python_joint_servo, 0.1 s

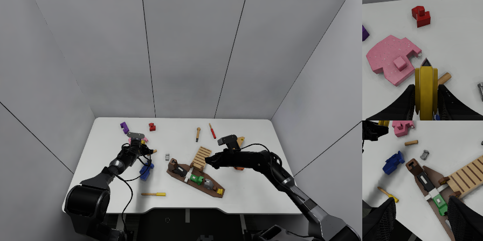R joints 30 73 -63 24 46 -8, 268 -88 284, 41 57 -71, 52 -79 -34, 52. L joints -8 91 -49 17 8 -18, 406 241 133, 67 -9 -74, -13 -99 0, 21. Camera -101 59 970, 63 -2 -77, 0 -100 2
right.servo_j([0.516, 1.269, -1.094, 0.413, 0.808, -0.131])
right.gripper.move(0.052)
left.servo_j([-0.147, 1.586, -0.849, 0.290, 0.148, -0.318])
left.gripper.move(0.021)

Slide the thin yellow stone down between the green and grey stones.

right.servo_j([0.527, 1.398, -1.205, 0.440, 0.839, -0.111])
left.servo_j([-0.178, 1.575, -0.818, 0.373, 0.038, -0.372])
left.gripper.move(0.000)
